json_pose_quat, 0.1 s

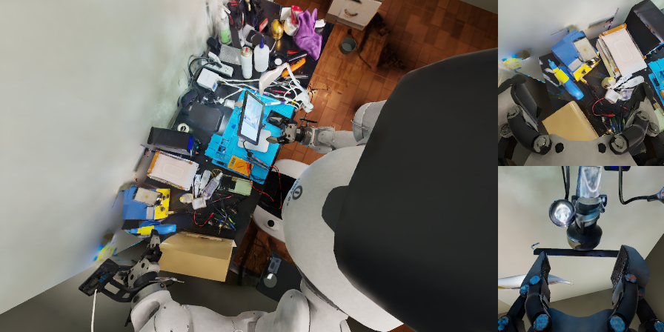R 264 -218 183, 96 26 5, -26 97 0, 85. L 458 345 351, 78 -22 -58, -28 -96 -1, 120. Camera 236 33 895, 5 -10 -99, -90 -44 0
{"right": {"position": [0.264, -0.218, 0.183], "rotation": [0.720, -0.090, 0.682, 0.094], "gripper": 0.085}, "left": {"position": [0.458, 0.345, 0.351], "rotation": [0.062, 0.880, -0.128, 0.453], "gripper": 0.120}}

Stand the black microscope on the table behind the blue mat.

{"right": {"position": [0.276, -0.213, 0.184], "rotation": [0.719, -0.090, 0.683, 0.096], "gripper": 0.086}}
